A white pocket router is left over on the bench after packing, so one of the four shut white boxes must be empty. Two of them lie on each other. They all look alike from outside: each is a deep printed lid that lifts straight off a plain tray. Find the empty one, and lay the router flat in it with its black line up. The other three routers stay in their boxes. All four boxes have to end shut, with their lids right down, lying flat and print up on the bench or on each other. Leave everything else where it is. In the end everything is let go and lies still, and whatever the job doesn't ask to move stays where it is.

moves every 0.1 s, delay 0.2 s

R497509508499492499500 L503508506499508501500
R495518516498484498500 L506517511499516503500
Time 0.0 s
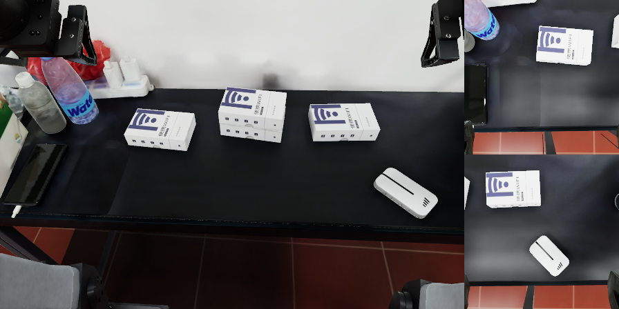C551 R574561339504587550600498496098 L438562346504587548600499495098

R492527523497476497500 L509525516498523503500
R490531527497472497500 L511528518498527504500
R488530528498470497500 L512526520499529504500
R486527528499469497500 L513525519500529504500
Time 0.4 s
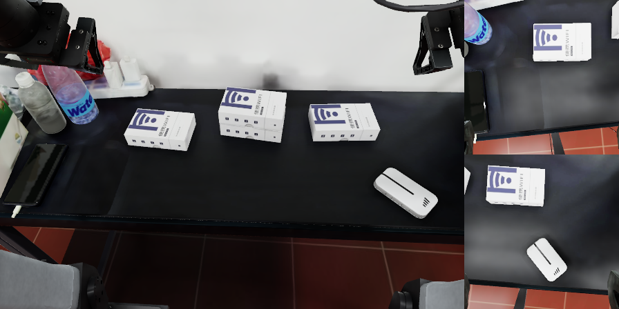C551 R574568343499589546599495511098 L439569350509589544598501479098

R485527528499468497500 L513525519500530503500
R484528527499468497500 L514525518500530503500
R484529526498468498500 L514525518500531503500
R484529525498468498500 L515526517499531503500
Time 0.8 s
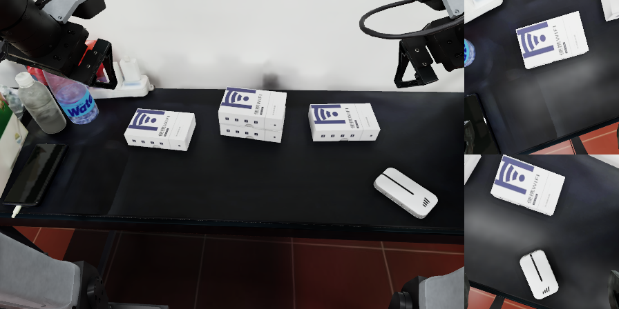C551 R572577352491590542592492538098 L441577356516591539589504454098

R484528525498468498500 L515526517499531503500
R484526525499467498500 L515527516499531502500
R484522526500467498500 L514526515499530502500
R484521526500468498500 L514524515499530502500
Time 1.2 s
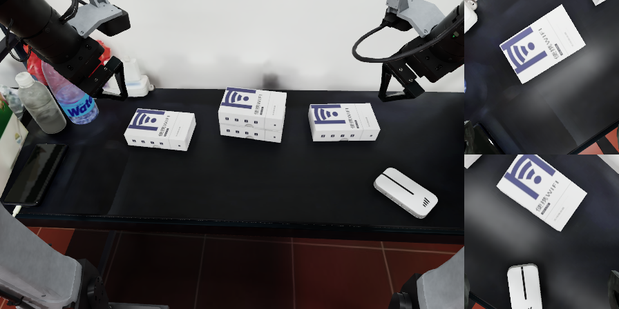C551 R569588360483593533577492563098 L444586361522592531572506431098

R484522525499468499500 L515523515499530502500
R484523523498468499500 L515521517500531502500
R484524522498468499500 L514520516500530502500
R483525520497468499500 L514520515500530502500
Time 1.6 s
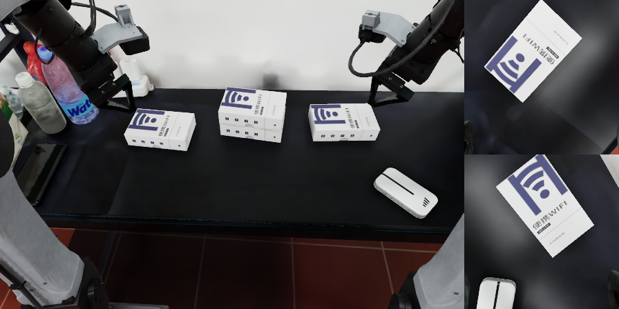C551 R567597370478594526555490583098 L447595367526594521550506414098

R483525517496468499500 L513521514499530501500
R483526516495469499500 L513522514498530501500
R484527514494469499500 L513523513497530502500
R484528512493469499500 L513524509496530502500
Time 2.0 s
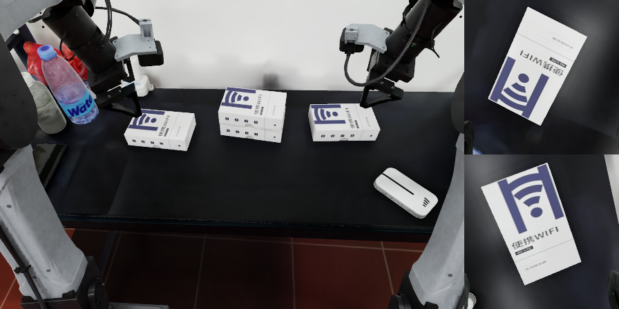C551 R565605379476595518528489595098 L450602374527595515524508403098

R487519503493477500500 L510516501496522501500
R491518493493486500500 L508516499496521502500
R494515486493492501500 L506515499495520502500
R495514487494496501500 L506515501495518502500
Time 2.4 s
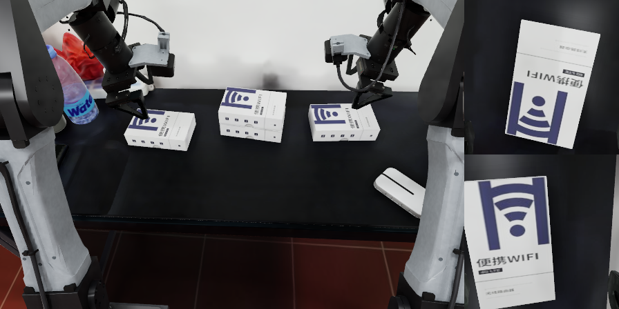C551 R562613386474596511505490599098 L453609379527596508500508400098

R495517488495497501500 L505518496494513501500
R495517490495498501500 L502517490494507500500
R495514491496498501500 L501514488495504500500
R496509493497498501500 L501514489495502500500
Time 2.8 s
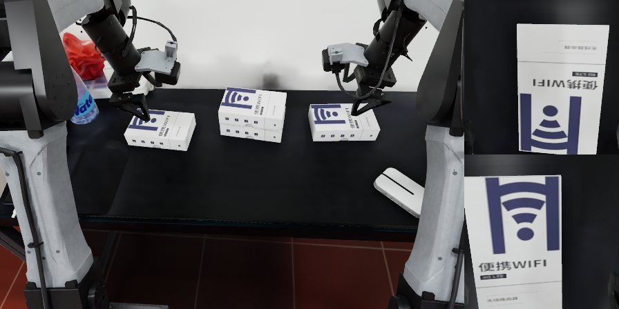C551 R562617384474596508503493600098 L455613382526596505487508401098

R495507492497498501500 L501513490495502500500
R495504492497498501500 L501511492496501499500
R495502491496499501500 L502513491496501499500
R495501491496499501500 L502515490495501499500
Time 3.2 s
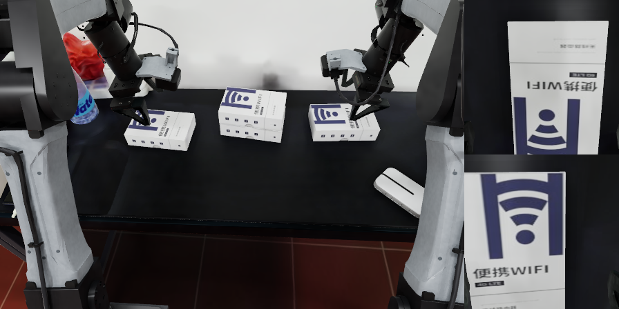C551 R562619385474596509503492600098 L455616381526597504486508401098

R495501490496499501500 L502512491495501499500
R495501490496499501500 L502508492496501499500
R495500491496499501500 L502507491495501499500
R496499492497499501500 L502507490495501499500
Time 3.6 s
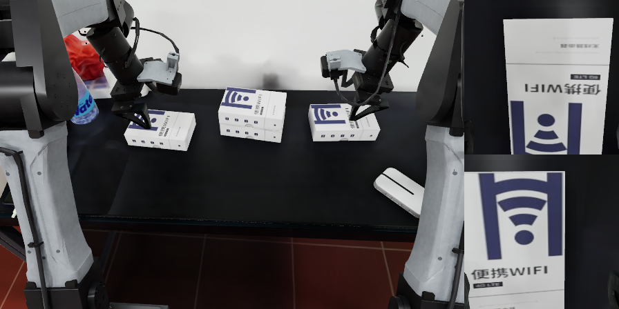C551 R562620384474596508503492600098 L455618382526596504486508401098

R497498494 L502506490495501499500
R499498497 L502506489495501499500
R499498498 L501505490495501499500
R500498499 L501504492495501499500
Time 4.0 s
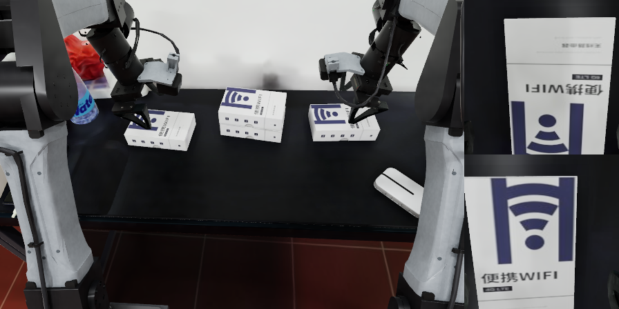C551 R561620383474596505502495600098 L455619381526597504485508401098

L502502494496501499500
R500498501 L502501496
R499498501 L501498499
R500498501 L501496501
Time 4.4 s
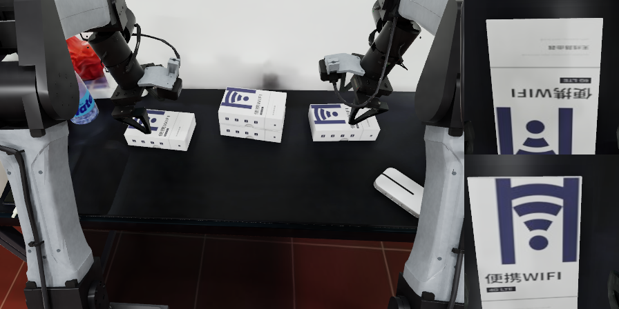C551 R561620382474596505502496600098 L455621379526597499484503401098

R500498501 L501496502
R500498501 L501497503
R500498501 L501497503
R500498501 L501498502
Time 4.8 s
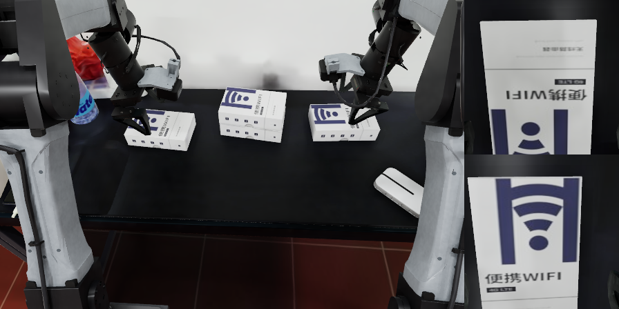C551 R561620382474596505502496600098 L455620378526596498484503401098

R500498501
hold
hold
hold
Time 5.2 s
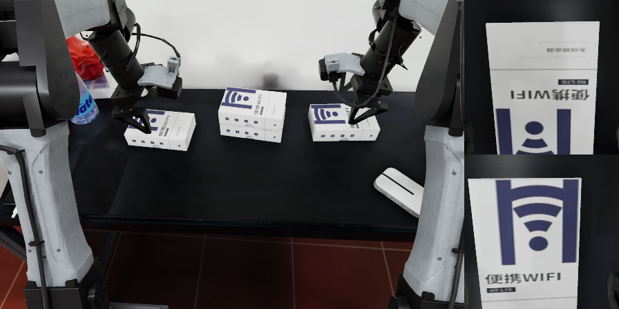C551 R560620382473596505502495600098 L455620379527596499484503401098

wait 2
R500507495 L500507498
R500515489 L499515496
R501517491 L499522497
R502515501 L499523498
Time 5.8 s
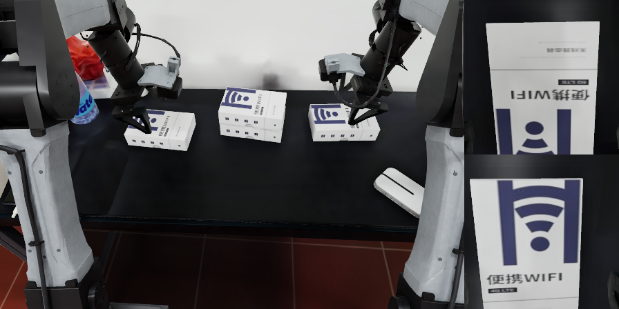C551 R560622380473596504502497600098 L455621378527596498484503401098

R502511508503499499500 L499519503
R502510507 L499518503
R502511504 L499517503
R502512502 L499515501
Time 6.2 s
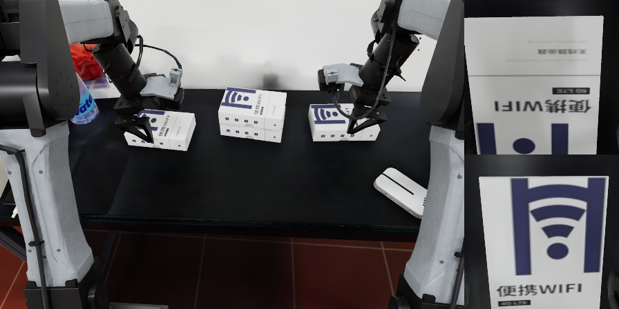C551 R560624379473596505501495600098 L455626378527596499484503401098

R502514501 L499513500
R501516501 L499510499
R501518501 L499509498
R501519501 L499508498
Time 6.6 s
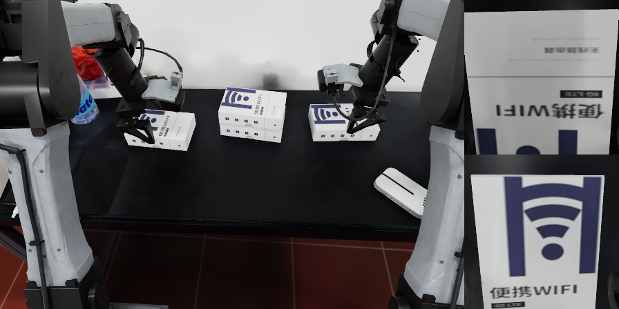C551 R560625380473596506501494600098 L455628379527596500484504401098

R501517501 L499509497
R502516500 L499507498
R501515500 L499505499
R501515499
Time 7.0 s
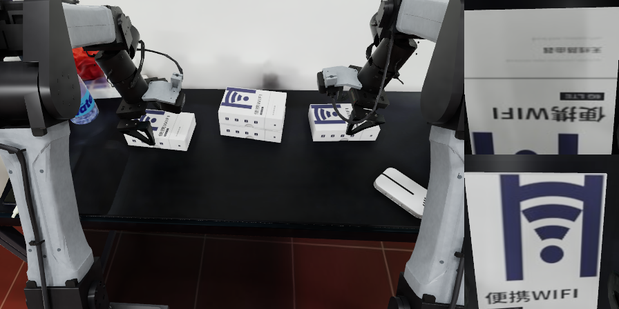C551 R560626380474596507501493600098 L455629378527596499484503401098

R501514499
R501514498
R501514498
R501513498
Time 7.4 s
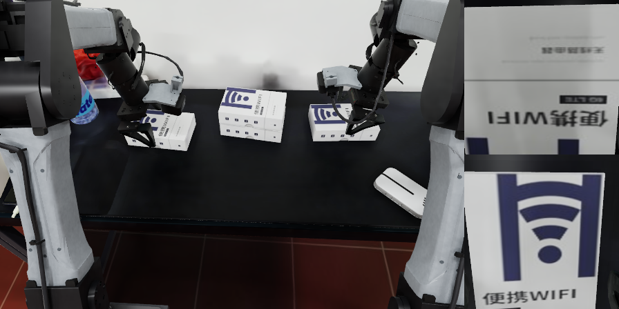C551 R560626381474596507501492600098 L455630378527596499484504401098

R501509499
R501503500
hold
hold
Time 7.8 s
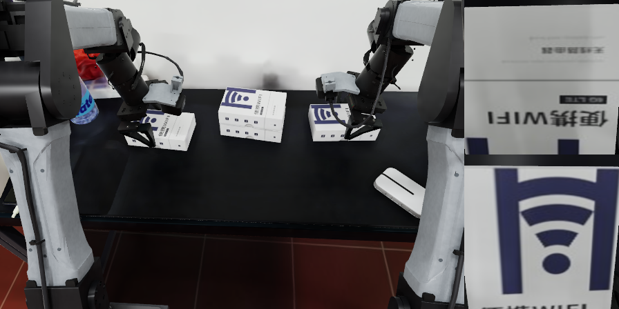C551 R560630380473596505501495600098 L455630378527596499484504401098

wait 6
R500499500500500500492 L500499499500499500492
R500499500500501500492 L500499499500499500492
R500499500500501500483 L500499500501499500483
R500499500500500500485 L500498501501499500485
R500499500500500500490 L500498501501499500491
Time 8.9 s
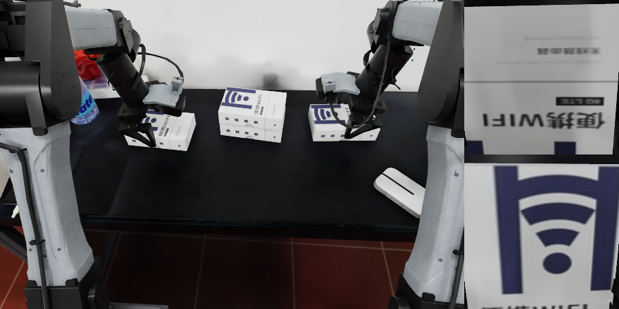C551 R560630380474596505501495600086 L455631378527596499484503401086

R500499500500500500492 L500498501501499500492
R500499500500501500492 L500498501501500500492
L500498501
L500498501
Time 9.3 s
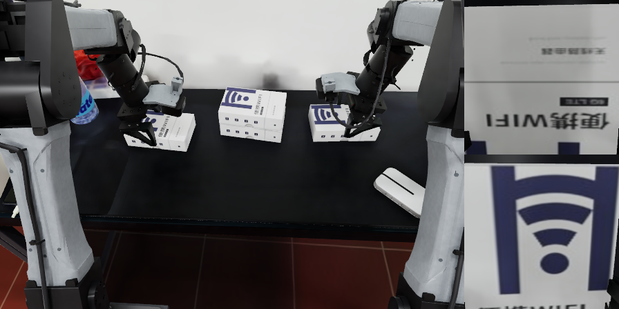C551 R560630380474596505501495600086 L455631378527596499484503401086

R500496500 L500495501
R500493500 L500492501
R500490500 L500488501
R500487500 L500485501
R500485500 L500481501
R500484500 L500477502
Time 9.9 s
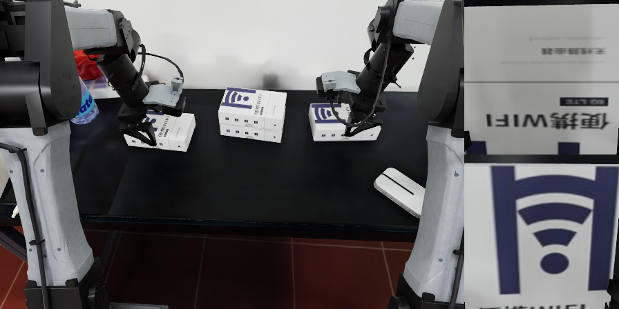C551 R560629380474596504501496600086 L455631378527596499484503401086

R500482500 L500474502
R500481500 L500472502
R500480500 L500471501
R500479499 L500471501
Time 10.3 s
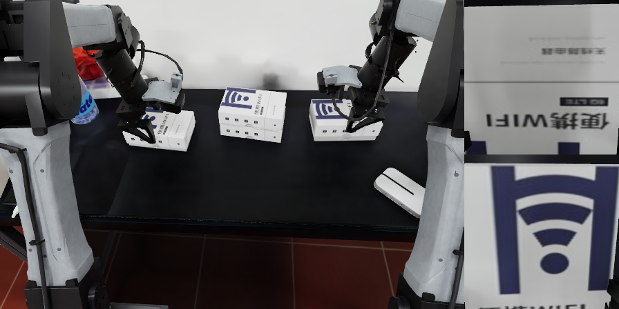C551 R560625380474596504501496600086 L455627378527596498484503401086

R500476499 L500469501
R500473499 L500467500
R499470499 L500464500
R499469498 L500462499
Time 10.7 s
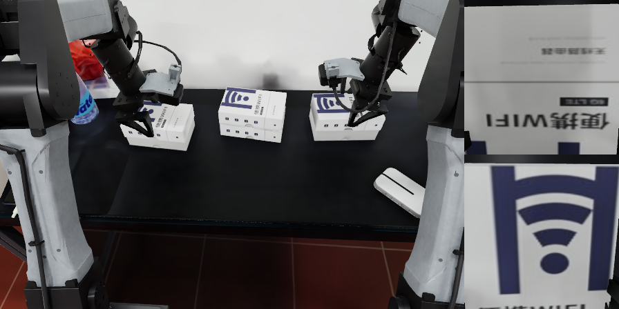C551 R561620381474596504501496600086 L455622378527596499484503401086

R499478496 L500470498
R499486495 L500478496
R499494494 L500485495
R499495496 L500488497
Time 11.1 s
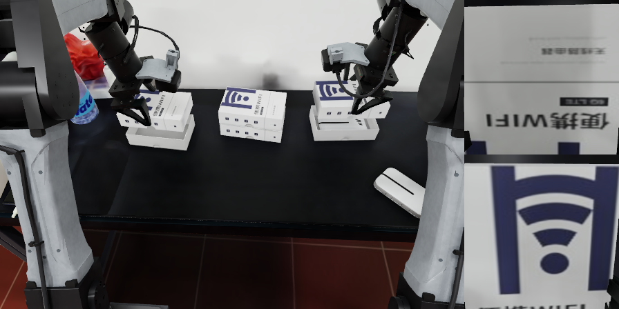C551 R561614381474596505501495600086 L455616379527596499484504401086

R500495498 L501488499
R500495499 L501488500
R500495499 L500488501
R500495499 L500491501
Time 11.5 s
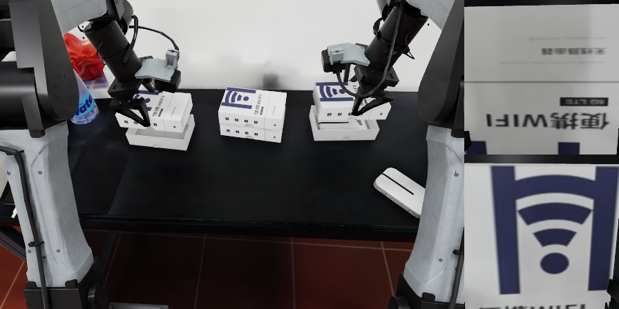C551 R560614380474596504501496600086 L455615378527596498484502401086

R500495500 L500495500
R500495500
R499495500
R499496500
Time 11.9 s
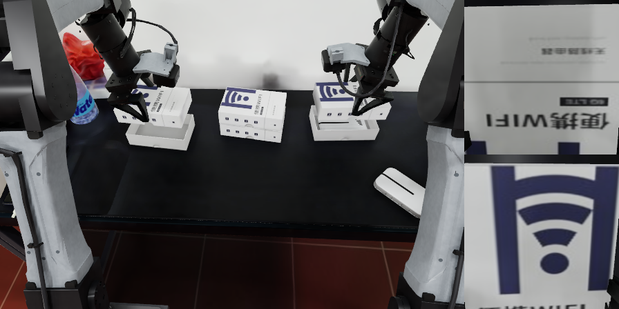C551 R560613380474596504501496600086 L455612378527596500484504401086

R500497500 L500502501
L500502501
hold
hold
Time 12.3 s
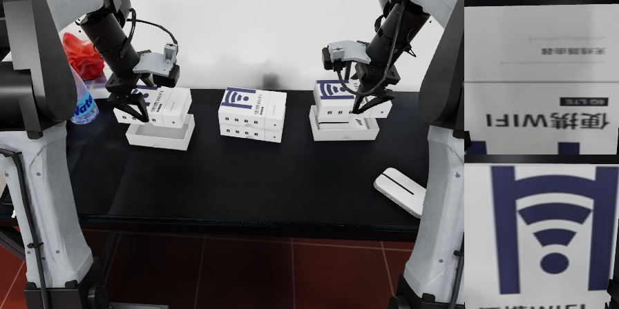C551 R560612380474596505501495600086 L455612378527596499484504401086

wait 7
R500499499502499502490
R502497497505499504490
R504497492510499506490
R508494490515499508490
R510496492519499510490
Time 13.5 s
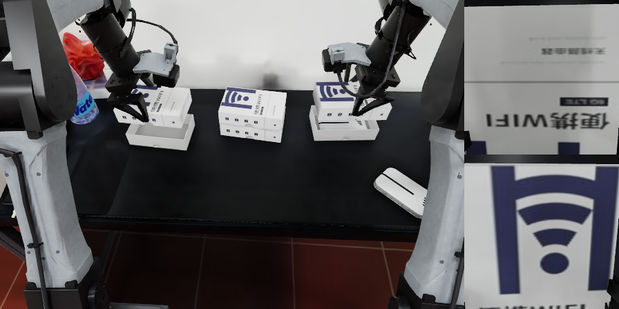C551 R560613377472596505501495600086 L455612378527596500484504401086

R510498497522499510490
R505507505518498508490
R501512511513497505490
R498513516510497503490
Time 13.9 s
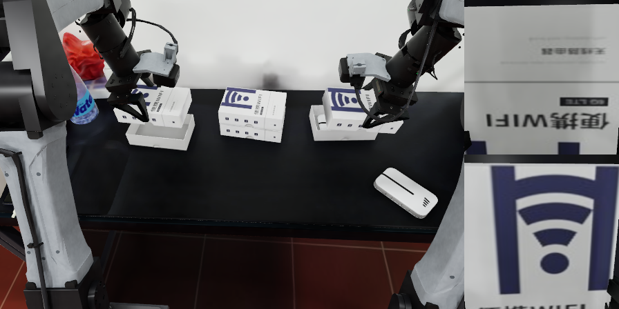C551 R564613370464592518505483598086 L455612378527596500484504401086

R497515512507498502490
R498515509504498501490
R498514508503499501490
R496513510
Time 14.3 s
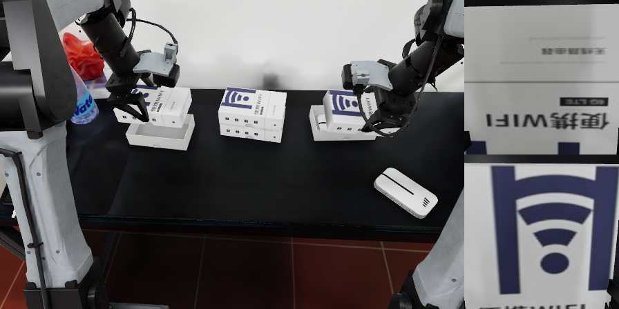C551 R565616372463590523504477597086 L455612378527596500484504401086

R494514509501499501490
R493514508
R491515509498498501490
R491515510497499501490
